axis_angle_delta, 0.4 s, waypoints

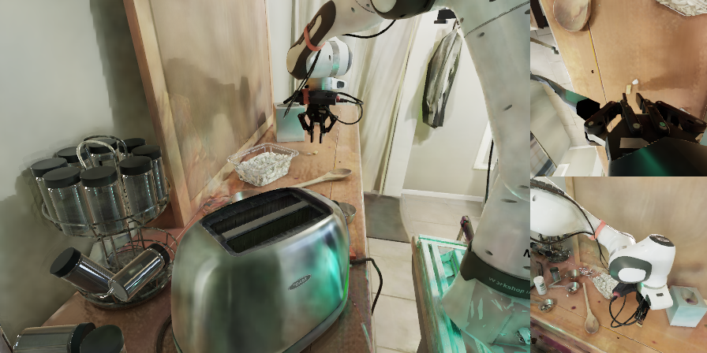R 413 -522 52, 0 0 -100, 100 -8 0, 27. Camera 262 518 405, 28 -86 -43, -95 -31 -2

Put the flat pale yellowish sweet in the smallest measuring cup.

position: 0.0 0.1 -3.8; rotation: -0.27 -0.65 -0.71 0.7; gripper: 2.8
